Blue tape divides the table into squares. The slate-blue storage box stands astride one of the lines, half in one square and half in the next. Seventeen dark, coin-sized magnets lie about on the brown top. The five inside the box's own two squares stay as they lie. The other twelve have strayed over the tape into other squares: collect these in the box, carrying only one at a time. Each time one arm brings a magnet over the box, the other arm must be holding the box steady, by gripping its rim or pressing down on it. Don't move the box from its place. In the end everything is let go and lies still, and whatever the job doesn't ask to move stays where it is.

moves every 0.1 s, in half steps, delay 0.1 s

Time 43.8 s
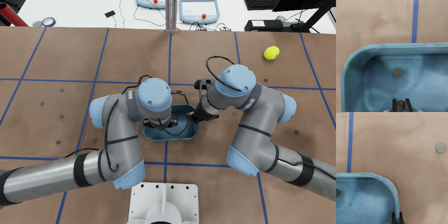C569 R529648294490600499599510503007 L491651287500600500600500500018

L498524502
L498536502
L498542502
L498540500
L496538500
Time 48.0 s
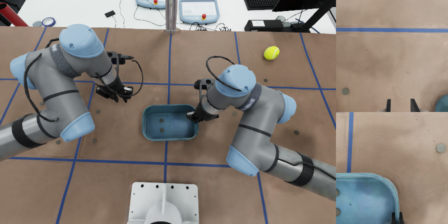C569 R529648294490600499599510503008 L445640316498600500600502496035

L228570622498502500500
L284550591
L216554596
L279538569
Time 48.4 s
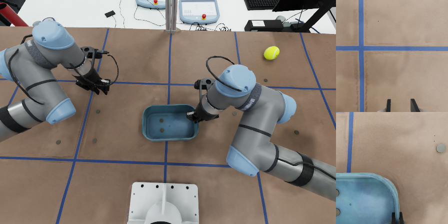C569 R529648294490600499599510503008 L418648330498600500600502496035

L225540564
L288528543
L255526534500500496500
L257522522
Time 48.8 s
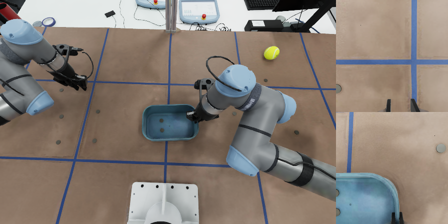C569 R529648294490600499599510503008 L389652338498600499600502495035

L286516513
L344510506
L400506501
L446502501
